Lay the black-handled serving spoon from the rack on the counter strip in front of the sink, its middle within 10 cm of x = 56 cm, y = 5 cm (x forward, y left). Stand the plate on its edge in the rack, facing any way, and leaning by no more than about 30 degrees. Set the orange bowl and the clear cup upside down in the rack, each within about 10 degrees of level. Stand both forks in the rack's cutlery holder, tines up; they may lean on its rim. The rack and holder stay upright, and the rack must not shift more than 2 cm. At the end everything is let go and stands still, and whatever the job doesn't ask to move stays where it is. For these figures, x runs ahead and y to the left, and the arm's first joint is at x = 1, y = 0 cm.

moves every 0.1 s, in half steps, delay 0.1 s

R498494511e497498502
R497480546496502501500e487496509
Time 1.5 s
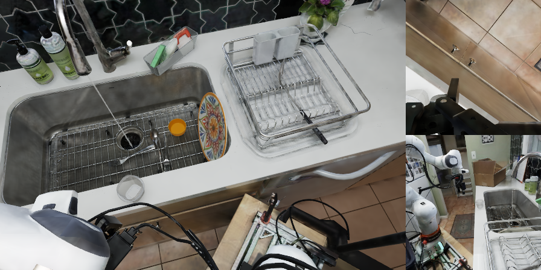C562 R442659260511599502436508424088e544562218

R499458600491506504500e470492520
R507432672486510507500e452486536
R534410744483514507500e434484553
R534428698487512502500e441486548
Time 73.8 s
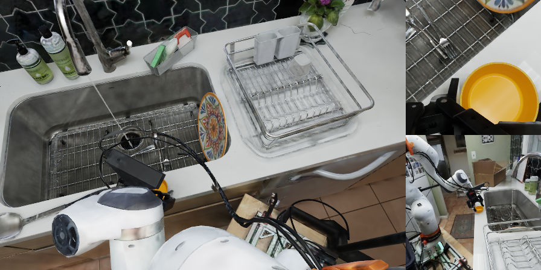C562 R466683306526583550588500453087e532560224

R500498500514502493500
R500494500529502485500
R500490500545502477500
R499490498553504471500
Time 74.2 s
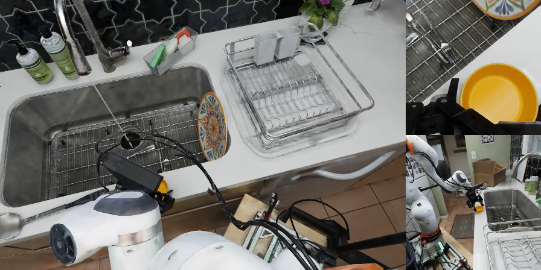C562 R466682307528578556589500454087e531560224

R497494499554506473500
R492498506552506474500
R486500507551506475500
R481504508549506476500
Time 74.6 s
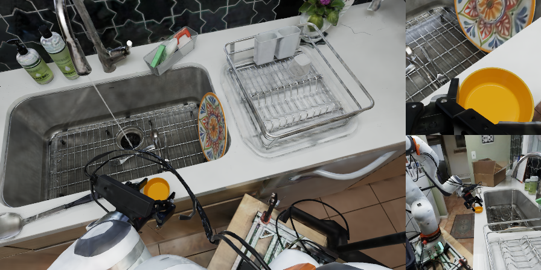C562 R468680306538556574589499455087e523560226

R477508506549504479500
R475512503549504479500
R474516501540502484500
R473520499533502487500
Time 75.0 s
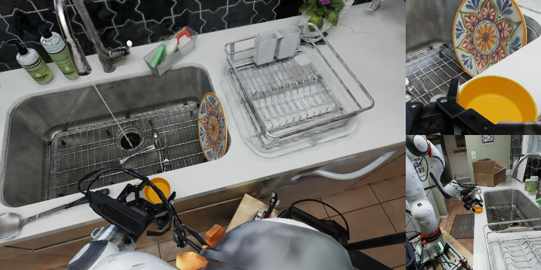C562 R469679307545533583589498454087e510562234

R474516498523502494500
R477508499516502499500
R478502500511502502500
R480496499508502502500
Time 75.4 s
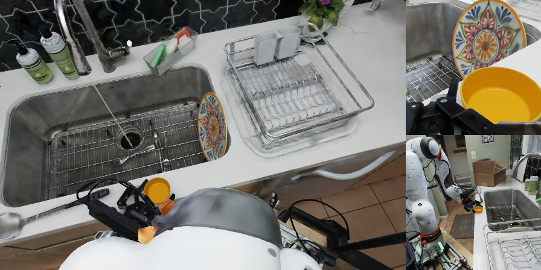C562 R468682307546524585588497453087e501565241

R483494500508500502500
R484494499508500502500
R486498497508500502460
R492502498506500501460
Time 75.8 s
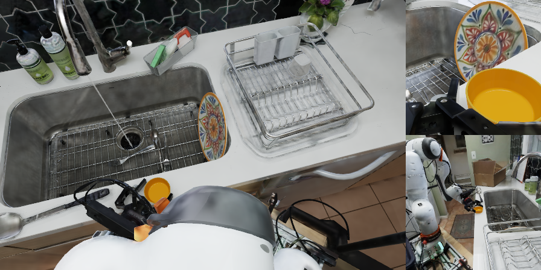C562 R466681307546522586588499453086e499565242

R496504501503500501460
R499502503500500500460
R501504502498500501460
R501504502498500501460
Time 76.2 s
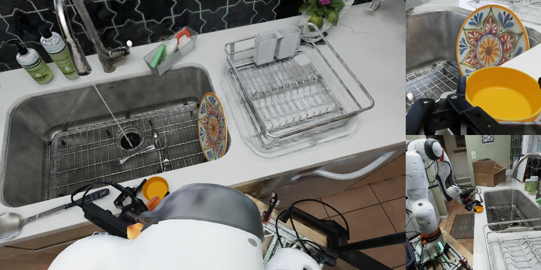C562 R465681307546520586588500453074e498566243

R503504501
R502504499
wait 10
R500484500499500503490
R500466500500502507490
R500450500518506536490
R504436499535512566490
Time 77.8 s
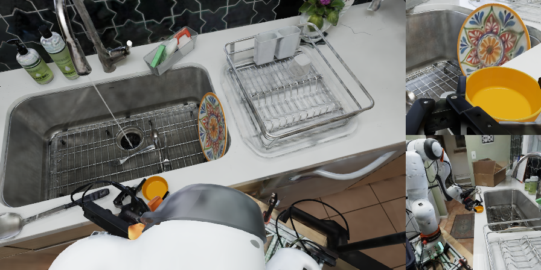C562 R464681307546521586588503453074e499566242

R509424499552518597490
R514420495563522617490
R515420494569524625490
R515422494571524631490
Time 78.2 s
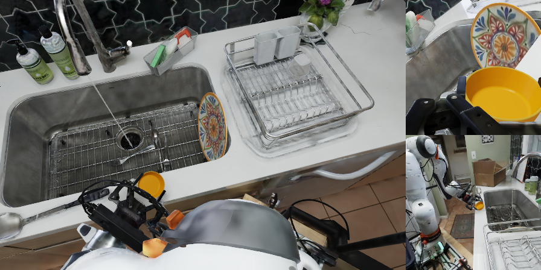C562 R463674308543521588570553453074e505563237

R515436494570524629490
R515446494568522631490
R514462495566522627490
R512472497563520624490
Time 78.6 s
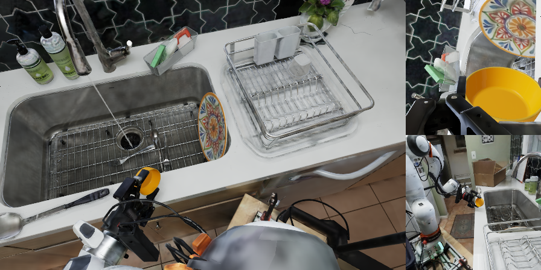C562 R463667307541519589512596474074e511561232

R508486497563518619490
R506494498562516618490
R506504501559514615490
R504514502558514613490
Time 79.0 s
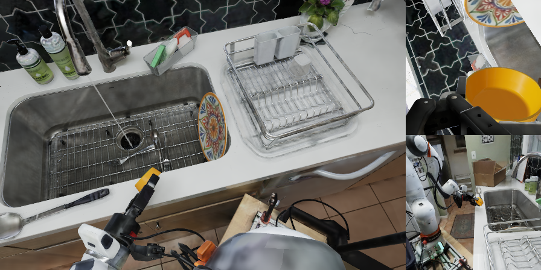C562 R464667307538518591450586504074e512561231

R504520502556514610490
R502524503555514608490
R502524503554514599490
R502522503550514590490
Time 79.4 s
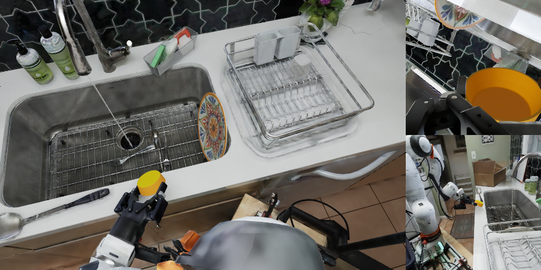C562 R464672307535517592412540526074e508562234

R499524503539510563490
R497524502527508540490
R494522502517506518490
R492518503513504505490
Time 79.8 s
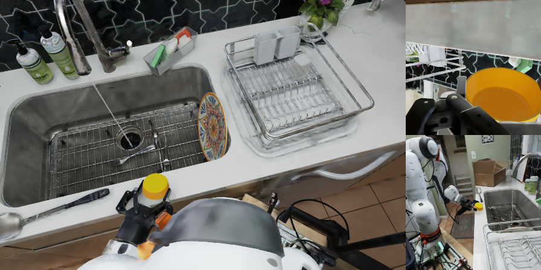C562 R465679307534515593406503534074e501565239

R492506506512502499490
R493496507509502496490
R495486506508502494490
R495480506508502494490
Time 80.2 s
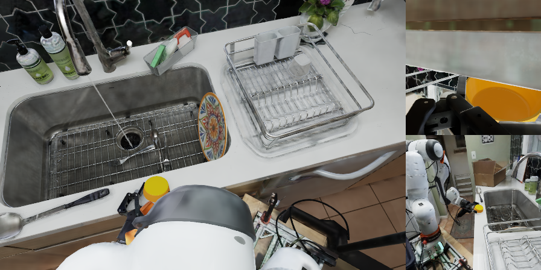C562 R465683306534514593406499534074e496567243

R496476508508502494514
R497476507508502494514
R498482504507502495514
R497490502502500496508
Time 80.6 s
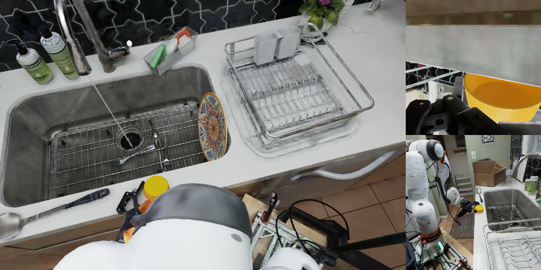C562 R465681307535512593406499535084e496567243

R497496499
hold
hold
hold
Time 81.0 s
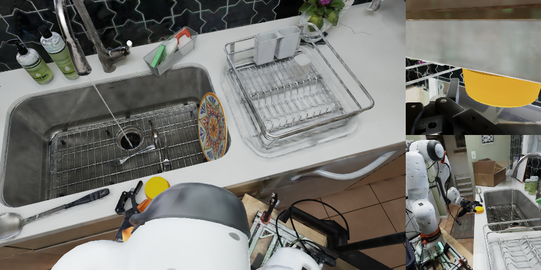C562 R464680307535510593406499535088e495567243

hold
hold
hold
R502498499485502506500
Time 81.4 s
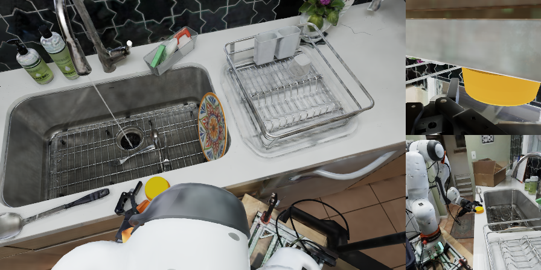C562 R464680307535510593406500535088e496567243

R502498499469502512500
R502496499453502520500
R511484498444502524500
R517478496440502526500
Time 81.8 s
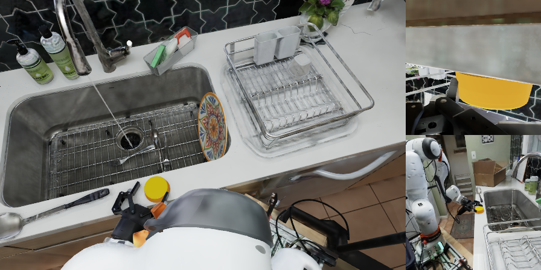C562 R462683307534525591406502535088e502565240

R522474492442502528500
R522480490442500528500
R518488488440500529500
R517496486442500528500
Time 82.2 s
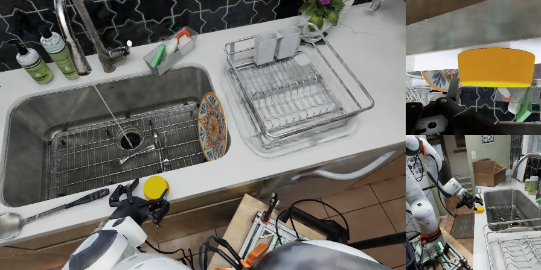C562 R462680308531553578406503535088e520560228

R513502487446502527500
R510506486448502526500
R506512484449502525500
R503514483449502525500
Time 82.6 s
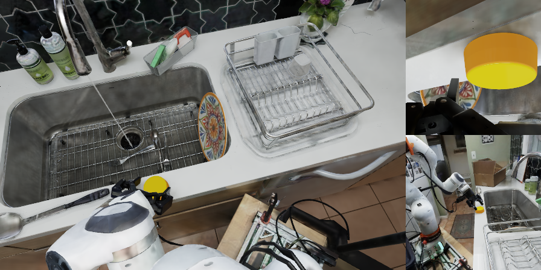C562 R463680307525575561406503535088e532560223

R500516483450502527500
R498516480450502527500
R495514479450502527500
R492514478452502526500
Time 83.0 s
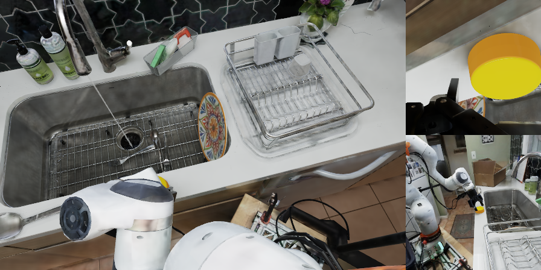C562 R465682307518590540406504535088e536560224

R489512484454502525500
R487514487466502521500
R484516491477504516500
R484516491488504511500
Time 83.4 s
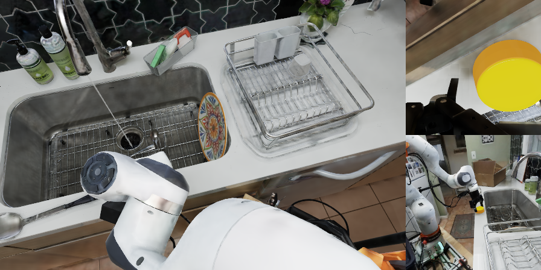C562 R465684305510597521406503534088e539560227

R484514491493504507500
R485510493495504506500
R487506495495506506500
R487504495496506508500
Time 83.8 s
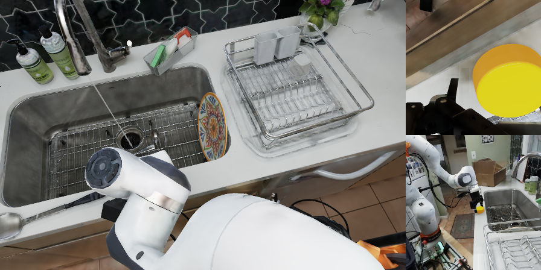C562 R465686305509598518406503533088e539560228

R486504497496506508500
R489502498496504505460
R494502499498502504460
R497502499498502501460
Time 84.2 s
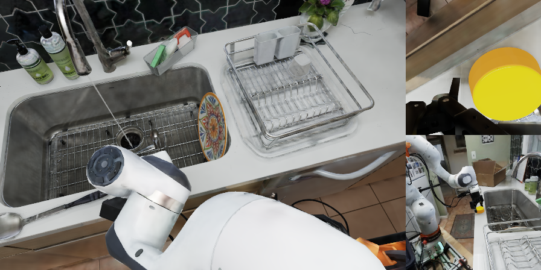C562 R464686304507598516406501535080e539560229

R497500499500500500460
R500500500500500500460
R500500500500500500460
R500500500500500500460
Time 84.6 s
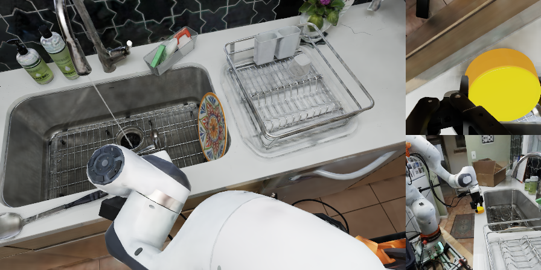C562 R463686304506598516406500535069e539560229

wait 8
R500476500
R500452500
R510418515500496500490
R522390529501494497490
R540366555501488497490
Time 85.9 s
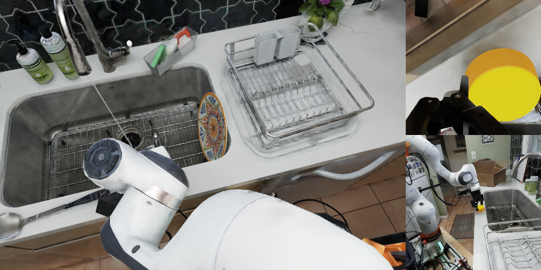C562 R462681306506599516406500534069e540560228

R555356576500484500490
R570356595500480500490
R580362605499478498490
R593382611498476497490
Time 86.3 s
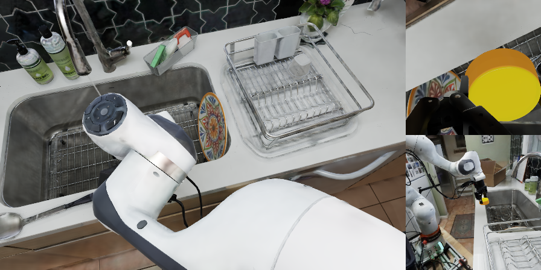C562 R468662318503598517403499526069e547562225

R601400615499476496490
R613424619499476496490
R623440622498476494490
R629458625498476494490
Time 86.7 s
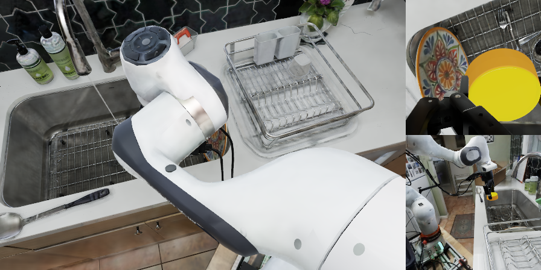C562 R481647335499598518401497513069e550563226

R632470625497476492490
R634482624497476492490
R632490625497476492490
R632494628500476493490
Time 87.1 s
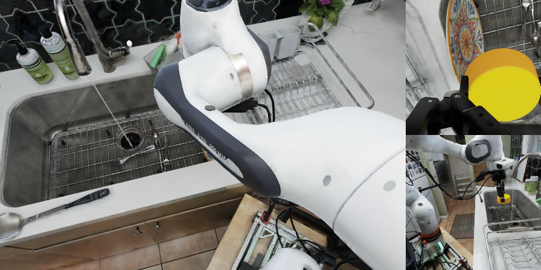C562 R501643353497598518400497500069e548562231

R631496631500476493490
R629496635501478494490
R627496636501478494490
R622494635502478492490
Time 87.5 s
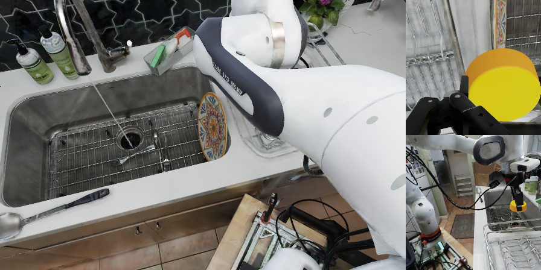C562 R520643370494598517401496487069e541561241

R617496631502478489490
R610506625501478487490
R609520617497480485490
R597550596494484487490
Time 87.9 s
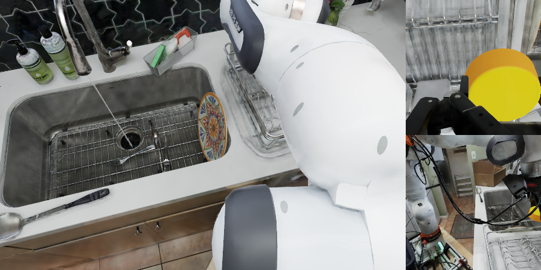C562 R536642388491598520403496476069e527563256

R585574578492488488490
R558604550492492491490
R538622530493496493490
R523616516495498496490
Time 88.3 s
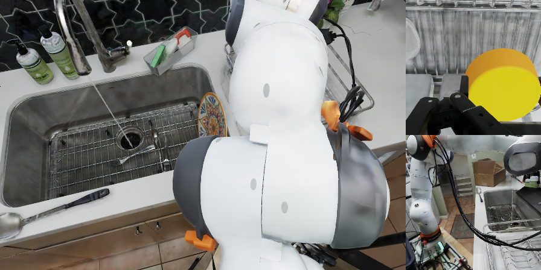C562 R547653398494598518405500469069e516571272

R517606510
R512584504
R512566499
R512550497
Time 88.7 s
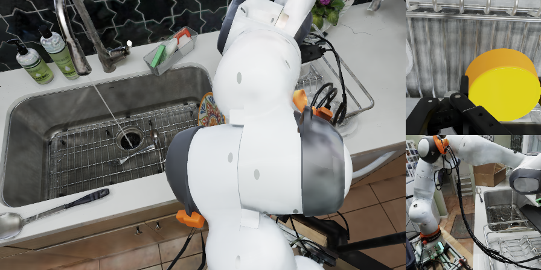C562 R548669401496599516405501468069e513576279

R511544495
R511540495
R509538496
R509528496
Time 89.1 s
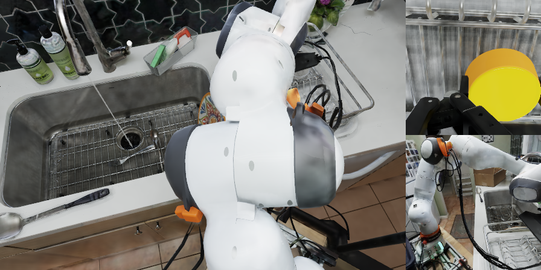C562 R548675401496599516405501468069e512578281

R509516496
R509508496
R508502497
R507502495502502503514
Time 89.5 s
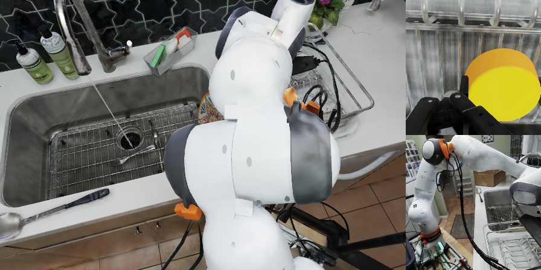C562 R548678401496599516405501468069e512579282

R507502495502502503513
R507500495501502504513
R503498493501502504507
R498494494
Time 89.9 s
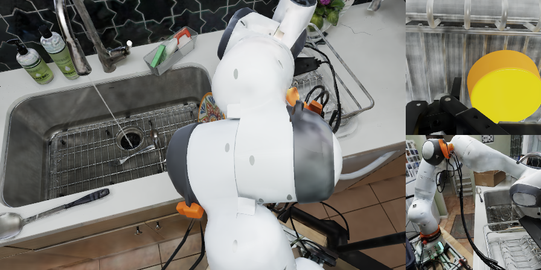C562 R549679401496599516405501469082e513579282

R494494495
R492494496
R495498496
hold
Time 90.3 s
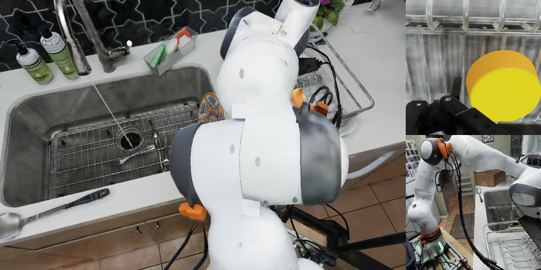C562 R549678400494598517405500469082e514578282

R502502499
R503504501
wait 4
R503476498
R504452492
R505410487
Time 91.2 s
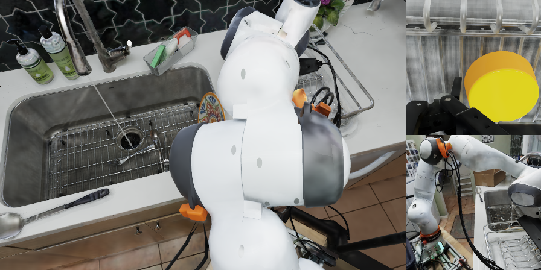C562 R549678400494598517405499469082e514577281

R508376480
R505344472
R501326466
R486338459494504502500
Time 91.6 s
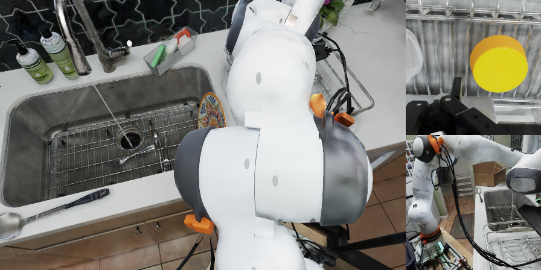C562 R550662399495598519406501467082e517573275

R471358454493506500500
R442402448492508498490
R417436443491510497490
R381478433489512498481
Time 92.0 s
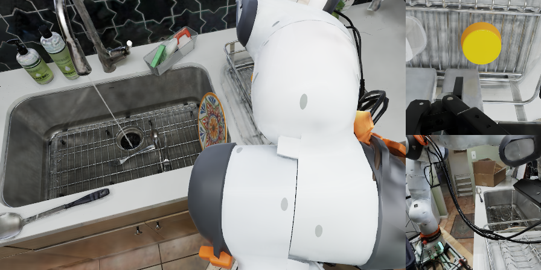C562 R546642395494598519405501468076e522567265

R356510422489514498489
R342532415489514498480
R336538414492514498489
R339540417494514499480
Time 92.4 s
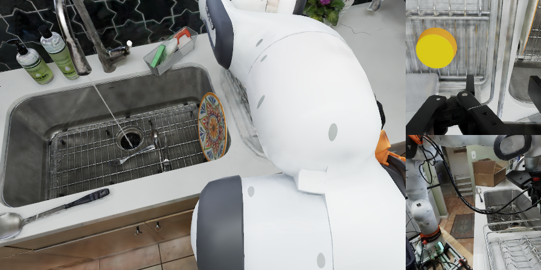C562 R524642386497599514404501472055e523564257

R341538417496516501489
R349548422496516501480
R356558424494516499489
R368580431496516498482
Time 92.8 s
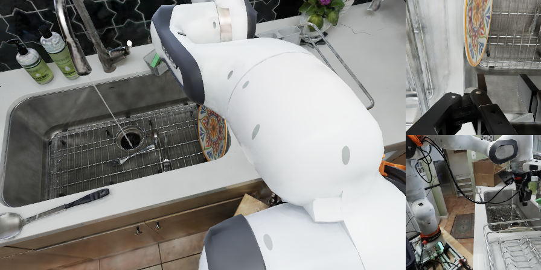C562 R498648375496599512403499476035e525562251

R378600438495516496491
R400626450497516495488
R418646462497516495500
R443668476497514495495
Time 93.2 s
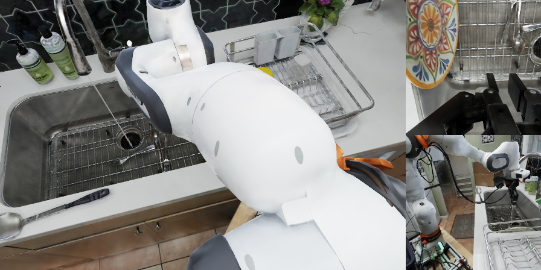C562 R477662366497599510402499480018e520562251

R457682486497514495500
R472690495498514497500
R481692501498514497500
R487686502498510497500
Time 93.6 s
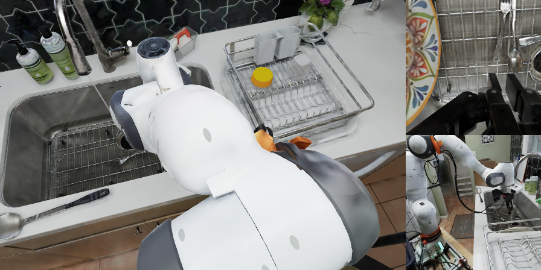C562 R469687361497599510401499485015e509566257

R491676504498508497500
R490656500498506497500
R487640495498506497500
R479616483
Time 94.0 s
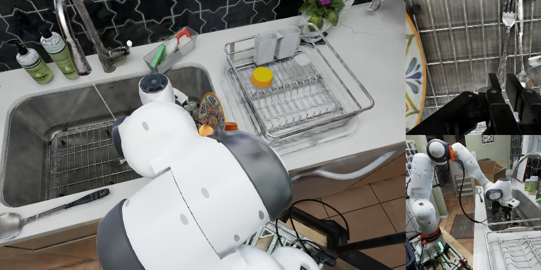C562 R466712359499600509401500488015e496574266

R471596476
R475572478
R480554482
R493532493
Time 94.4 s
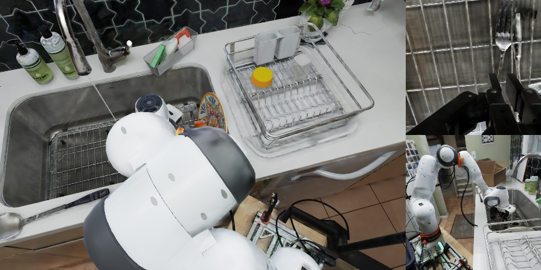C562 R461726354500600509401501488015e489581270

R501518502
R506510505
R506506505
R506506505
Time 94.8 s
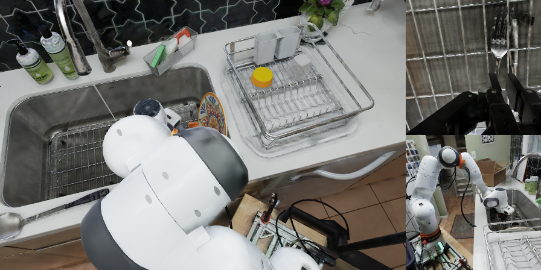C562 R460729353500600509401501487015e487582270

R506506505
R506506505
R503506505
R502506503
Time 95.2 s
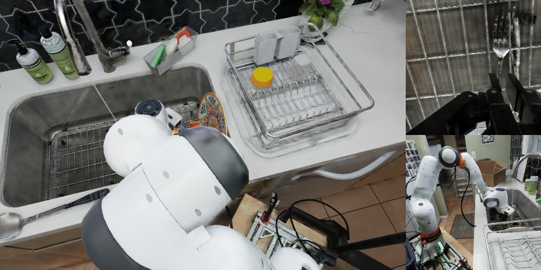C562 R461729354499600509401500489015e487582271

R497504502
R497502502
R496500501
hold
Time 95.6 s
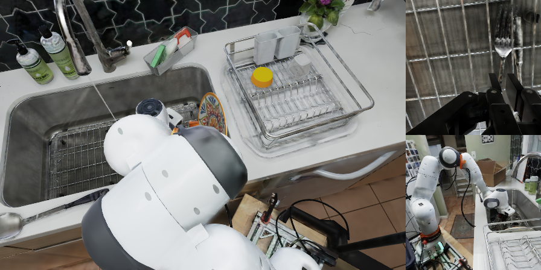C562 R461729354500600509401501490015e487583271

hold
hold
hold
hold
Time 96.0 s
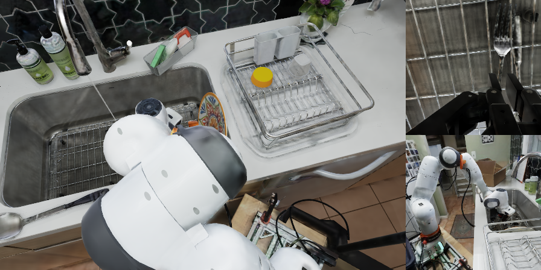C562 R461729354500600509401501489015e487583271

hold
hold
hold
R496516501497494499500
R492534503496488501500
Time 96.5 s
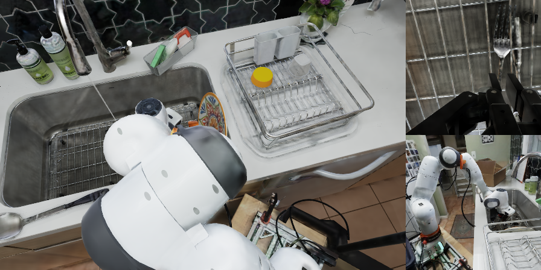C562 R461730354500600508401501489015e487583272

R491546504494484499500
R494554509494482499500
R497548509496486498500
R498540511499490498500
